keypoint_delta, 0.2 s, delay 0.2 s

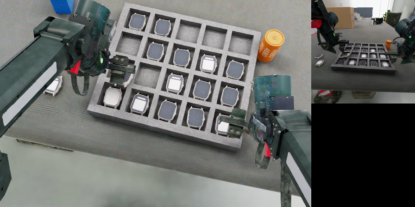R 220 753 220, 8 95 29, -97 0 26, 52. L -115 724 348, 14 97 22, -97 8 24, 52. Camera 803, 0 94 35, 100 0 0

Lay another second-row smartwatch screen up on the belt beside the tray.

R500505501497500503505500500 L504502510517506491524491489
